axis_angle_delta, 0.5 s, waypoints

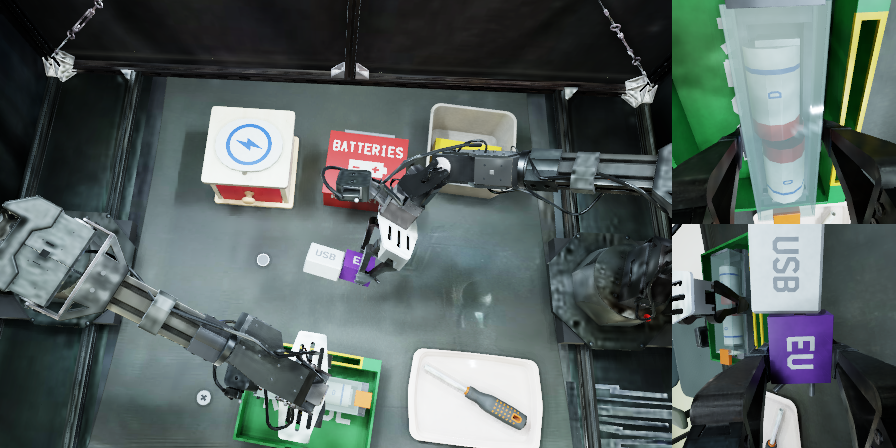R -2 -32 137, -49 48 -73, 79 -11 -61, 42. L -187 39 53, -1 -4 -100, 99 -13 -1, 56. Camera -182 12 923, 30 0 -95, 4 -100 1

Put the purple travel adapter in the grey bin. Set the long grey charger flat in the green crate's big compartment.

right position: -0.3 0.5 1.3; rotation: 0.97 0.11 0.22 1.7; gripper: 2.9
left position: -0.7 -0.1 -0.6; rotation: -0.70 0.52 -0.49 1.3; gripper: 4.4
